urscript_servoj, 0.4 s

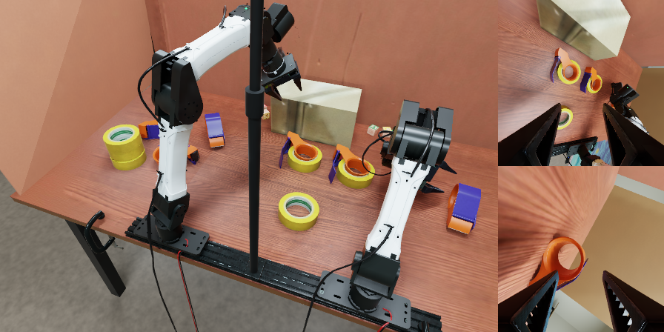R joints -3 124 70 -4 68 -60, 419 -436 86, 13 -94 -32, 47 -22 85, 59. L joints -22 106 116 -71 12 -48, 394 52 299, 38 -38 -85, 29 -82 49, 57. Camera -396 -123 733, 70 26 -67, 35 -94 0
servoj([-0.0456, 2.1612, 1.2208, -0.0744, 1.1871, -1.0474]) # right
rq_move(104) # right
servoj([-0.3860, 1.8435, 2.0316, -1.2346, 0.2027, -0.8426]) # left
rq_move(110) # left

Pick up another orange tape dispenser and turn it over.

servoj([-0.0607, 2.1896, 1.2550, -0.0582, 1.1372, -1.0834]) # right
rq_move(101) # right
